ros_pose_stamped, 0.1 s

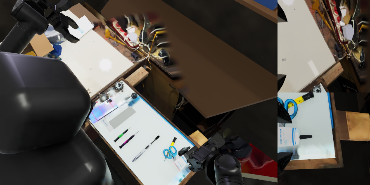R 363 -266 41, -2 13 -99, -9 -99 -12, 58. L 368 545 230, 48 -26 -84, -49 -87 0, 94. Camera 96 -232 970, 33 36 -87, 74 -67 0
right_pose: {position: {x: 0.3633, y: -0.2662, z: 0.0411}, orientation: {x: -0.997, y: 0.045, z: 0.011, w: 0.063}}
right_gripper: {position: 0.0580}
left_pose: {position: {x: 0.3676, y: 0.5449, z: 0.2300}, orientation: {x: 0.927, y: -0.241, z: 0.277, w: 0.070}}
left_gripper: {position: 0.0944}

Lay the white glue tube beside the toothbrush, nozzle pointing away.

right_pose: {position: {x: 0.3627, y: -0.2625, z: 0.0241}, orientation: {x: -0.997, y: 0.042, z: 0.018, w: 0.065}}
right_gripper: {position: 0.0565}
